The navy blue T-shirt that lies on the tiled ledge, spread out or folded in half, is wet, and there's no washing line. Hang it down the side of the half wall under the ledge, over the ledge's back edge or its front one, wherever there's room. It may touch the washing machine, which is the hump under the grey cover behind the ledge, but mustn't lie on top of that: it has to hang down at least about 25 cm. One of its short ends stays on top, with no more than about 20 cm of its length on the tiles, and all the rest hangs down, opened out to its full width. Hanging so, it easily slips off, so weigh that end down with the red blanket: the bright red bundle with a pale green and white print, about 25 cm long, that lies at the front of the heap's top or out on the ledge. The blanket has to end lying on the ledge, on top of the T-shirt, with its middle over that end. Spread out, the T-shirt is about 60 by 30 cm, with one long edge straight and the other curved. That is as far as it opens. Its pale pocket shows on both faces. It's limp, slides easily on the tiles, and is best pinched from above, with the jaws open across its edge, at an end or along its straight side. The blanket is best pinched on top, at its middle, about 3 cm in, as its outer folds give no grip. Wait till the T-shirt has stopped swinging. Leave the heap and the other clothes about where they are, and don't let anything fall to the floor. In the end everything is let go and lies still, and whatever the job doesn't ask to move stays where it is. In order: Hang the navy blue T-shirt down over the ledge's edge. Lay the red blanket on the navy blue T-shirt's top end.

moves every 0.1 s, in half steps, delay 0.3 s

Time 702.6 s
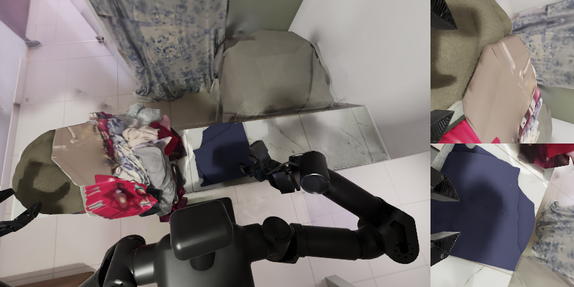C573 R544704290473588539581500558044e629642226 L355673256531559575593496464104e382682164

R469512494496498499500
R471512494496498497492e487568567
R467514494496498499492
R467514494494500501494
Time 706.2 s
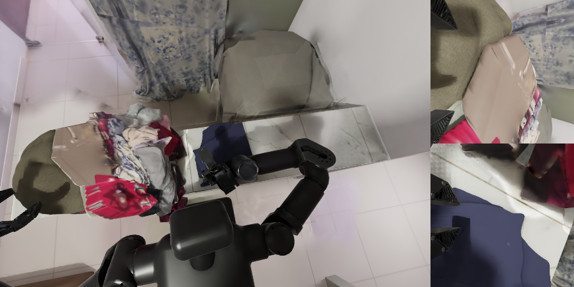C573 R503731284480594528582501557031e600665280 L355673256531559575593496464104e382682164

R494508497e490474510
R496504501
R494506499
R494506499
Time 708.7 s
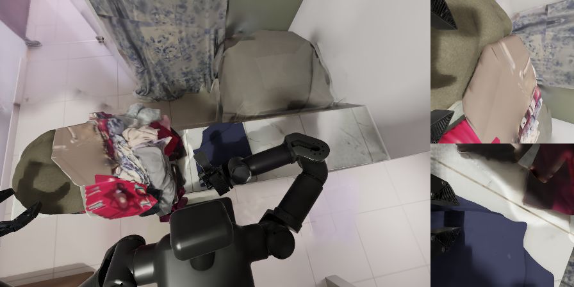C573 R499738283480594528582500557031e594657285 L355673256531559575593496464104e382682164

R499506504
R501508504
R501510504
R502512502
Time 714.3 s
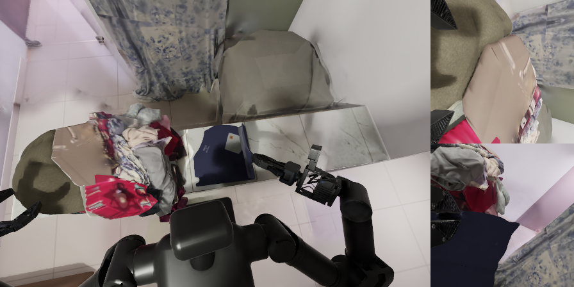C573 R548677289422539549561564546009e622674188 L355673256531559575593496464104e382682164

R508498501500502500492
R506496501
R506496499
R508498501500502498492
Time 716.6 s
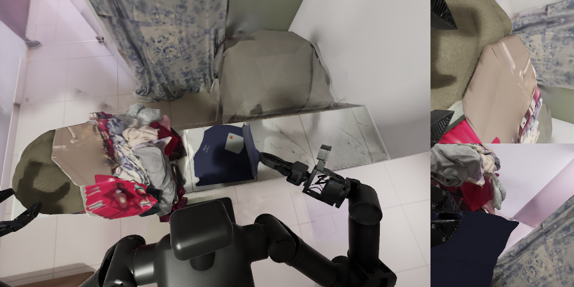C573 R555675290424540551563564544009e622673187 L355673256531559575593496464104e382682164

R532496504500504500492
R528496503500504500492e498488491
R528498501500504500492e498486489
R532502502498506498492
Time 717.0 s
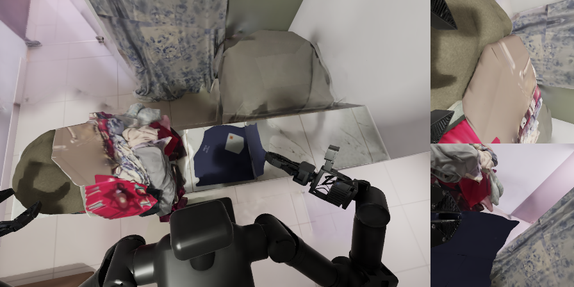C573 R560675290426541553565563542009e621673187 L355673256531559575593496464104e382682164

R532504502
R530504502498504500492
R530504504
R530502504500504500492
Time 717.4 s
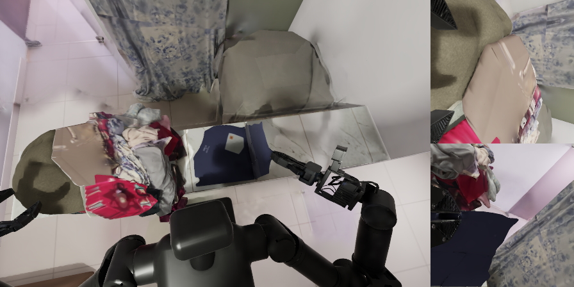C573 R566674291427541555566563540009e621672186 L355673256531559575593496464104e382682164

R530502502e496488487
R528502501500504500492e495484485
R530508504498506500492
R528508503
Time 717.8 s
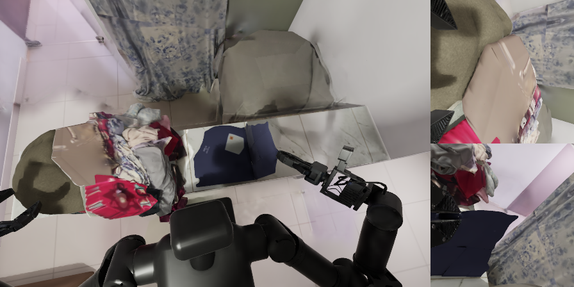C573 R572674292428541557567563539009e621672186 L355673256531559575593496464104e382682164

R528508501498504500492
R528508503e496490489
R528510503500504502492e496486487
R530512502
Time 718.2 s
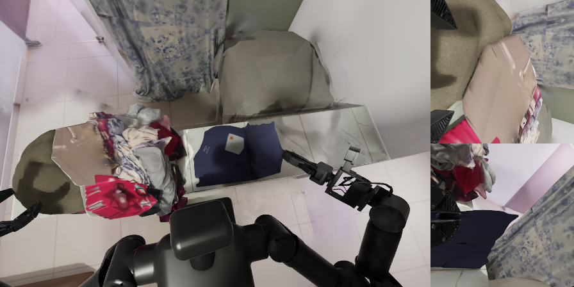C573 R578675292430541559568564536009e621670184 L355673256531559575593496464104e382682164

R530510502498506500492
R526508503
R526510503498504502492
R526512503e496482489
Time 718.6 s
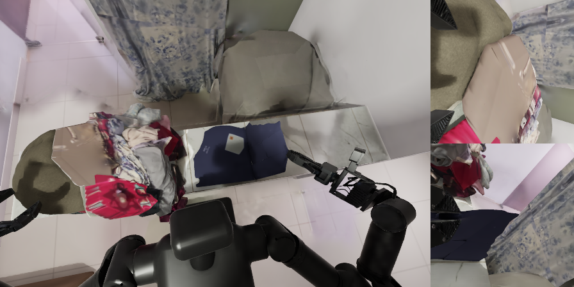C573 R584677293432541560569564534009e620669183 L355673256531559575593496464104e382682164

R526514503e496478487
R528518501498504502492
R528516501498506502492
R528514503
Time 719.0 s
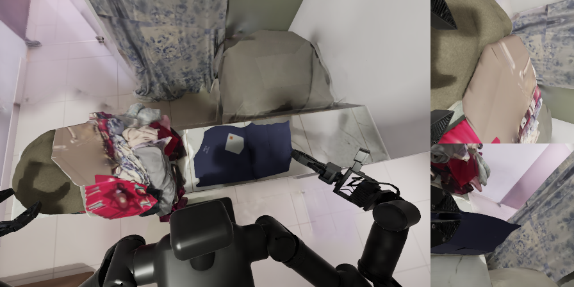C573 R589678294432541561569565533009e620668183 L355673256531559575593496464104e382682164

R526512503498502502492
R524512504497502504492e501484496
R524514504e499482494
R526522503498504502492
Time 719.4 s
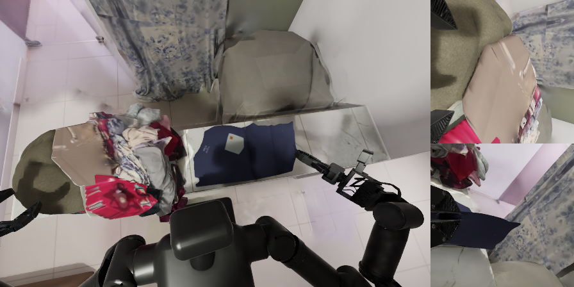C573 R595681294434541563569565530009e620667182 L355673256531559575593496464104e382682164

R524520502497504504492
R524518502497504504492
R524518504497504504492
R524516504
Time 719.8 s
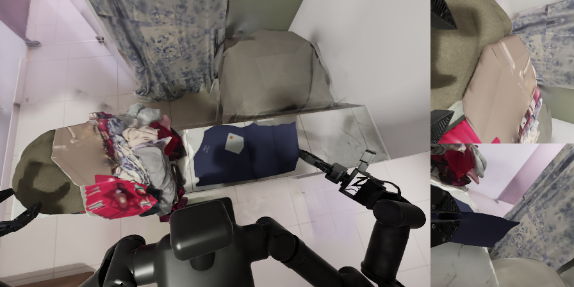C573 R599684295434541563569567528009e620665182 L355673256531559575593496464104e382682164

R524516504499502504492
R521514506e502494502
R519516506499504504492e502492502
R520522504497504506492
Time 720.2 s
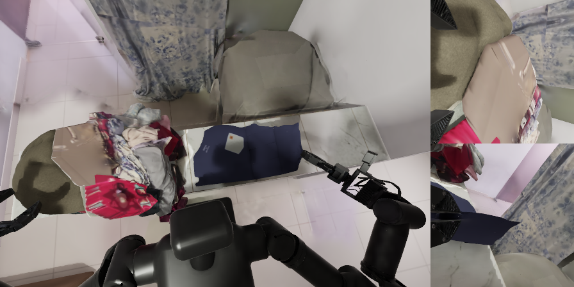C573 R604688296435541564568569526009e621665183 L355673256531559575593496464104e382682164

R522526502495502505492
R522524504497502504492
R520522504497502504492
R520522504497502506492
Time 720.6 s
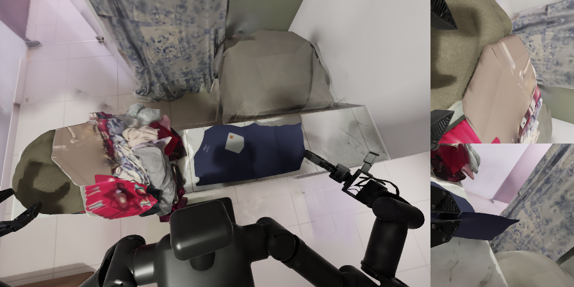C573 R609691297435539565566571524009e621665184 L355673256531559575593496464104e382682164

R521522506
R520520504497502504492
R518520503497502506492
R516524503497502506492
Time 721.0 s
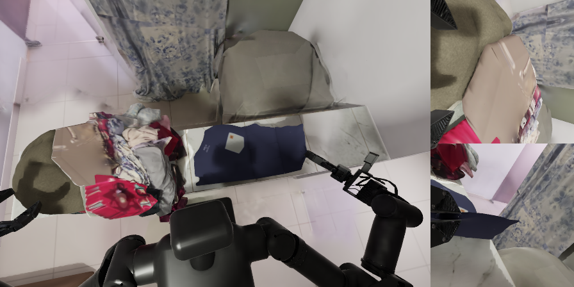C573 R613695298434539565565573522009e622665186 L355673256531559575593496464104e382682164

R517526505497502506492
R515524505499502506492
R517524505499502506492
R516526503497502506492
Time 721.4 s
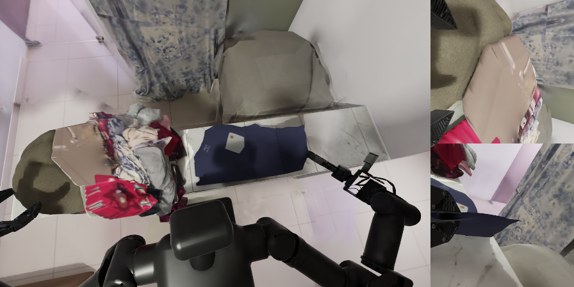C573 R617699298434538565562576519009e623665188 L355673256531559575593496464104e382682164

R516526503497502506492
R516524503499502506492
R516524503499502506492
R513526505497502507492
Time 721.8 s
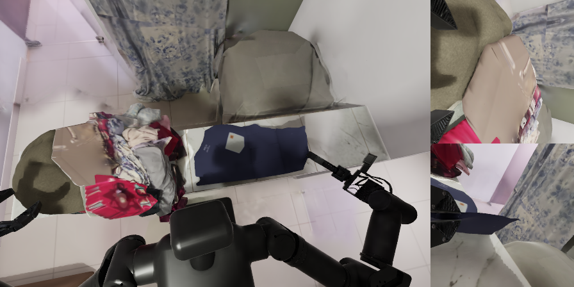C573 R620704299434536565560578518009e624666190 L355673256531559575593496464104e382682164

R511528504497502507492
R511528504497500506492
R512528502497500506492
R511526504497502507492
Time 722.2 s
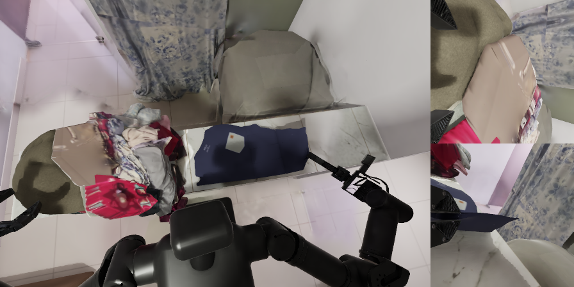C573 R623709300433534566556581515009e625667193 L355673256531559575593496464104e382682164

R514528503497502507492
R511524504499502506492
R509526504499502506492
R508528501499500508492
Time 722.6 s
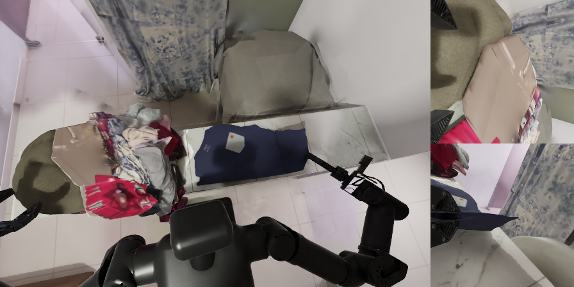C573 R625714300432533565553584513009e626667196 L355673256531559575593496464104e382682164

R508530501497500507492
R507530503497500507492
R507530503497502507492
R507530503497502507492
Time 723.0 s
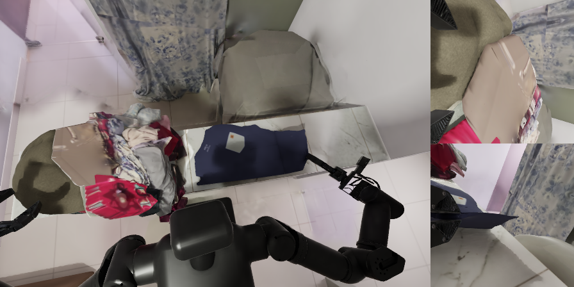C573 R628720300431530566549587512009e627668200 L355673256531559575593496464104e382682164

R508528501496500509492
R506528503497500507492
R504518501497500504514
R502506498500500502512
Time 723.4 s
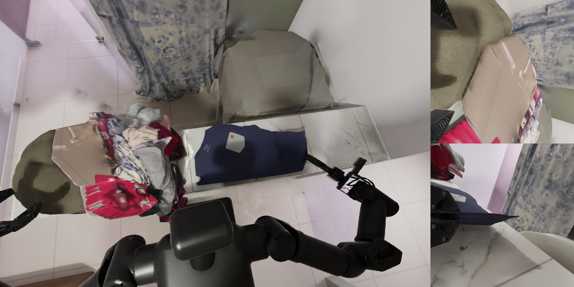C573 R629724301430528566545589509009e628670204 L355673256531559575593496464104e382682164

R510496492500500500520
R517494483500500500513
R522494480500500500509
R517498483
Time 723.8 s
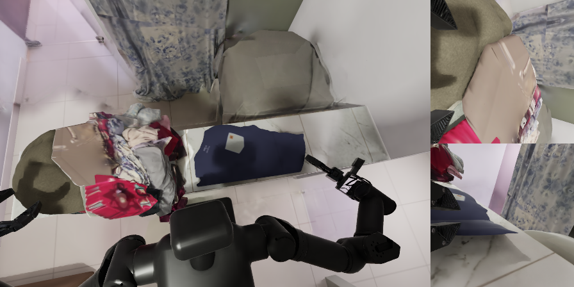C573 R630727301429526565541591508019e629670207 L355673256531559575593496464104e382682164

R517474483
R522448478
R520422481
R510408490
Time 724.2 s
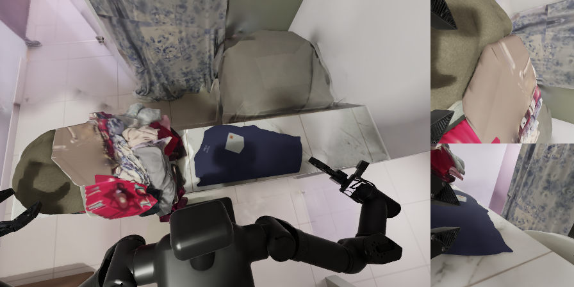C573 R634725297429526565541591509030e629669207 L355673256531559575593496464104e382682164

R502438498
R500478498
R497502495
R496502497
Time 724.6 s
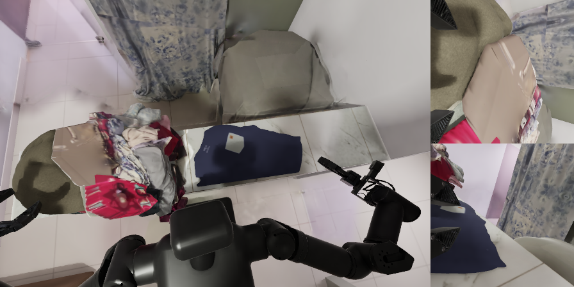C573 R637711295429526565541591509030e629664204 L355673256531559575593496464104e382682164

hold
hold
hold
hold
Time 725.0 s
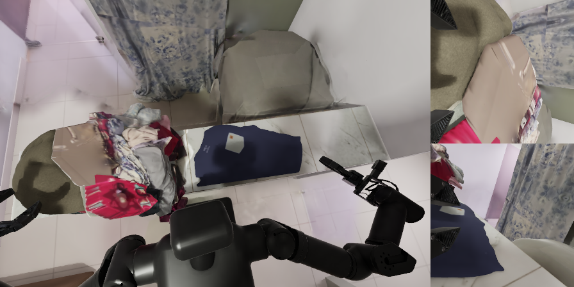C573 R637710295429526565542591509030e629663205 L355673256531559575593496464104e382682164

hold
R497502506500498498500e501500504
R488506520501492492500e503498517
R471510543503480482500e507496538
R451514566507468475500e509492561
R433512585512458470500e510490579
R413516596515448466500e505488594
R391518602517440463500e498488609
R367522603522432461500e490488620
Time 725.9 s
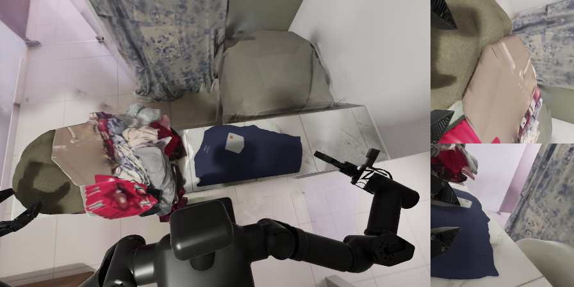C573 R633712302425534557550585516030e630662210 L355673256531559575593496464104e382682164

R343522601525422462500e478488630
R320526590529414463500e464490636
R299528574531408465500e450494637
R287526552534404470500e436492633
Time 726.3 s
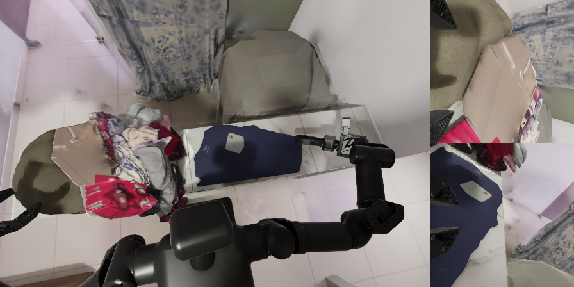C573 R609717324419552526557562553030e629659234 L355673256531559575593496464104e382682164

R274522531535400476500e421494628
R274526502534398480500e408498619
R277530474533396486500e400502609
R288532448530396489500e392504596
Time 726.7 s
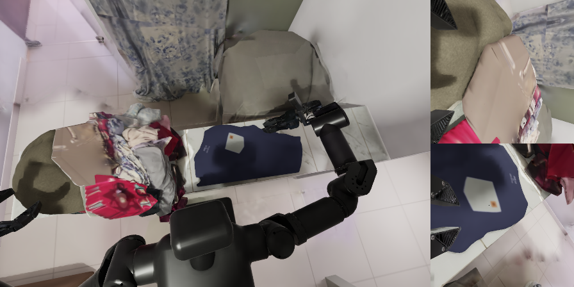C573 R570723338430570490521534592030e618658260 L355673256531559575593496464104e382682164

R306532429526400491500e389506581
R326530417523406494500e392506567
R348526410521414498500e397506552
R374524411516422499500e405508539
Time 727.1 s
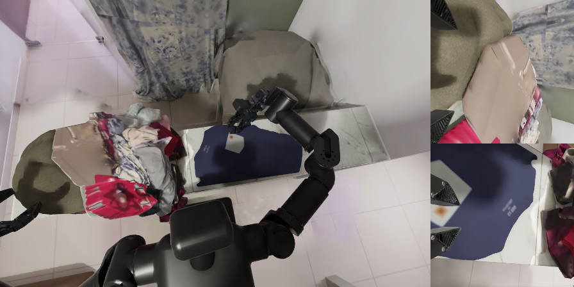C573 R528729333455583466454511588030e599658281 L355673256531559575593496464104e382682164

R400522416514432499500e417508529
R424518429510446500500e433506520
R447512445508460501500e451504513
R471508468504478501500e472502507
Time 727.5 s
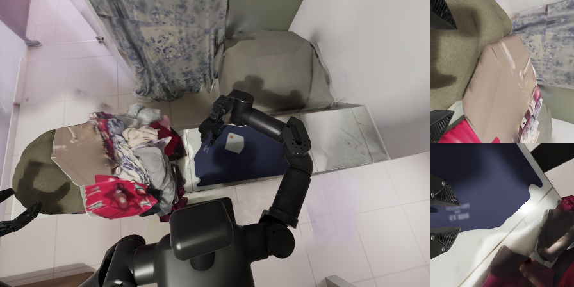C573 R500734316480590460413502549030e579659291 L355673256531559575593496464104e382682164

R488504486500492500500e487502502
R497502495
hold
hold
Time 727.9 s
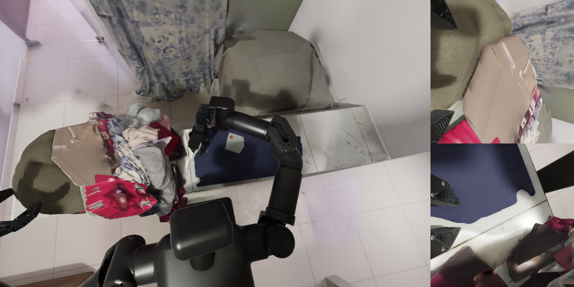C573 R490736307489591461404500528030e570660294 L355673256531559575593496464104e382682164

hold
R500504498
R500506498
R500508498
R498510498
R498510498
R500508498500498500500
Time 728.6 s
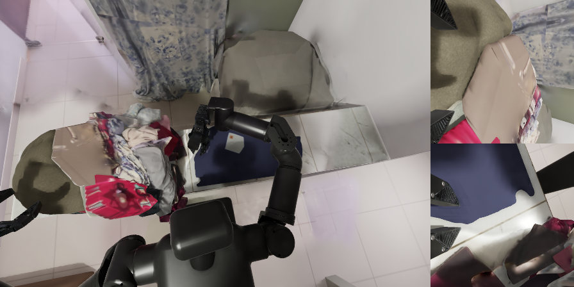C573 R490737306489591461404500527030e570660294 L355673256531559575593496464104e382682164

R500508500
R498510500
R498510498
R500508498
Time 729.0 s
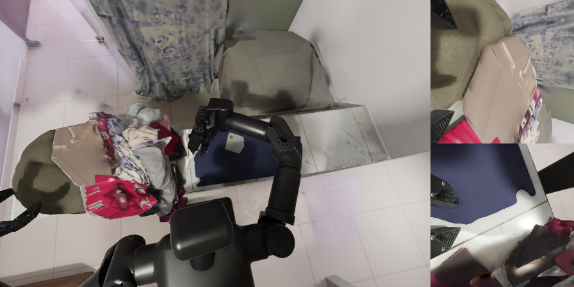C573 R490738306489591460403500526030e570661294 L355673256531559575593496464104e382682164

R500508498
R500510498
R500510500
R500508500
